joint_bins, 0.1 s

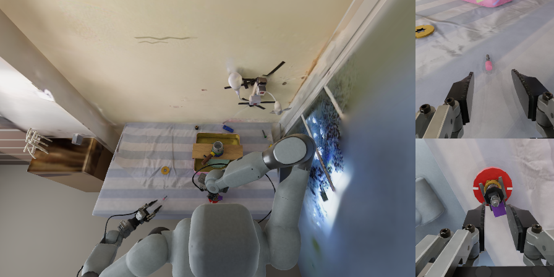R joints 63 81 -98 126 149 -36 30, 239 8 152, 0 -1 -100, 91 -41 0, 25. L joints -53 35 138 -90 -42 -41 41, 206 343 21, 66 -65 -39, -70 -71 0, 39. Camera 36 25 1293, 43 1 -90, 0 -100 -1

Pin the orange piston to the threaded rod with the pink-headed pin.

128 128 128 128 128 128 128 67 124 130 129 126 132 132 126 76
